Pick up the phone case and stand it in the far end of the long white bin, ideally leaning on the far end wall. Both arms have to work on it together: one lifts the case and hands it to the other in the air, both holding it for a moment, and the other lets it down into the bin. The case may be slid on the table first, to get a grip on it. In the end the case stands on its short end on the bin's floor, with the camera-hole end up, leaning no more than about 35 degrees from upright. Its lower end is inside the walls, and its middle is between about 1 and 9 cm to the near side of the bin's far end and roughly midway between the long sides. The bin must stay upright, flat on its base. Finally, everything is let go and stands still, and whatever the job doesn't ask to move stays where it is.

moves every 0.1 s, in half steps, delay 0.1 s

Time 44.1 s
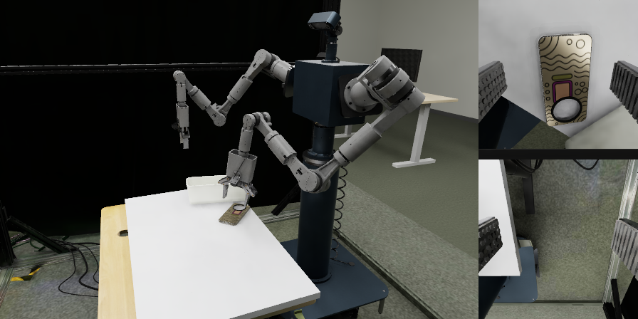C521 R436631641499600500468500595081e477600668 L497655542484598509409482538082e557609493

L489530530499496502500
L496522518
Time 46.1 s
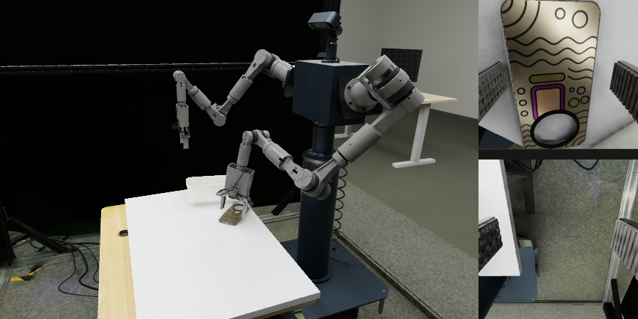C521 R436631641499600500468500595081e477600668 L495671547482598508410481538082e554607485

L500506500e477482475
L494500494
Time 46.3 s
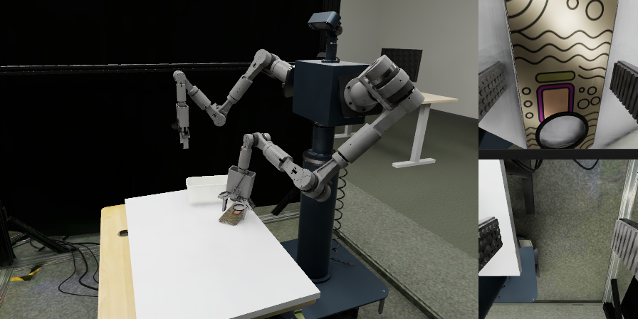C521 R436631641499600500468500595081e477600668 L496673547483598507409482538082e553606484

hold
hold
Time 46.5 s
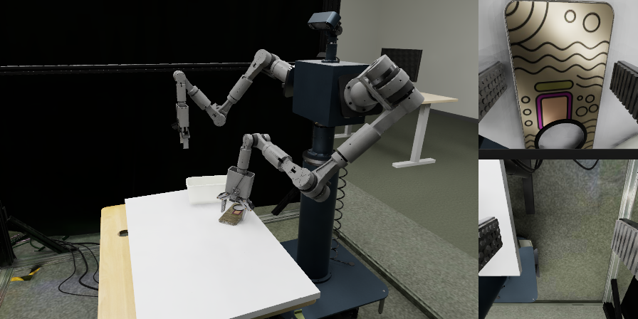C521 R436631641499600500468500595081e477600668 L495673547483598507409481538082e552605483

hold
L499500502
L497502503
L492502504e478480490
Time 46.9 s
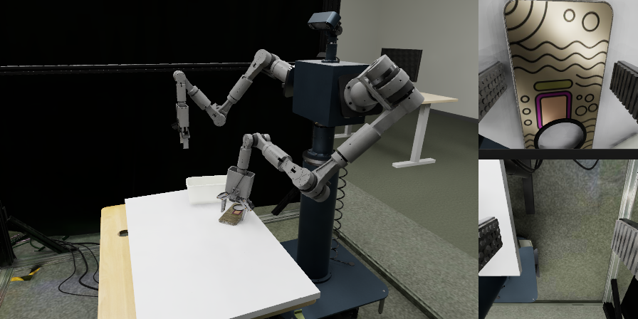C521 R436631641499600500468500595081e477600668 L495673547483598507409481538082e552604483

L492504505501502498500e470474489
L487504500496504494500
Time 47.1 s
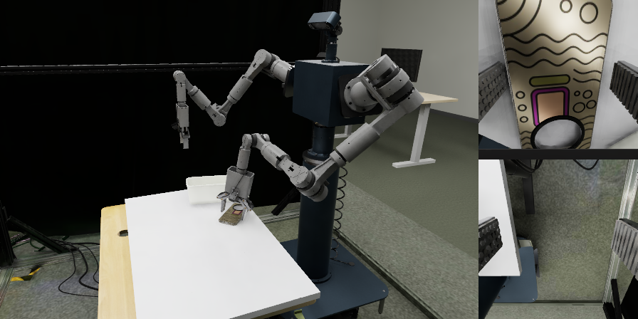C521 R436631641499600500468500595081e477600668 L494673548483598508410481538082e549602483

L491504501495502492500
L494504504495502490500
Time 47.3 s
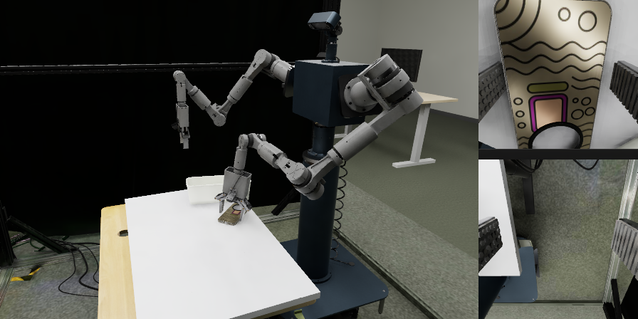C521 R436631641499600500468500595081e477600668 L493675548487599506409486539082e547600484

L497506503494502487500e459458519
L495504502492502487500e455452520
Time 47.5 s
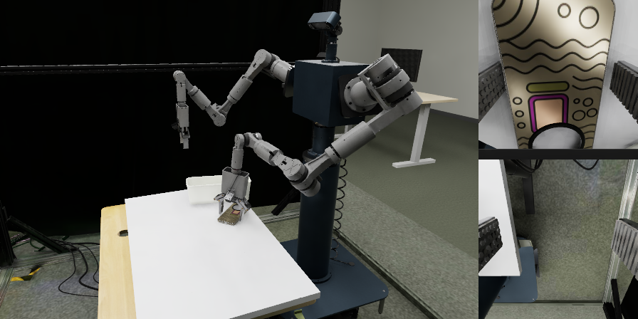C521 R436631641499600500468500595081e477600668 L494675549493600505409492541082e543597486

L491502497491504488500
L494502500495502492500
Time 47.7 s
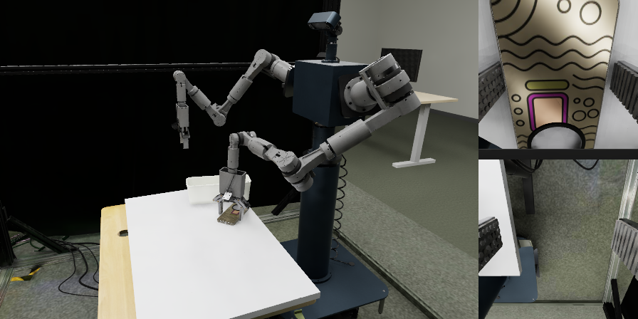C521 R436631641499600500468500595081e477600668 L493676548497600502409497542082e540593489

L497500503498502495500
Le485482501
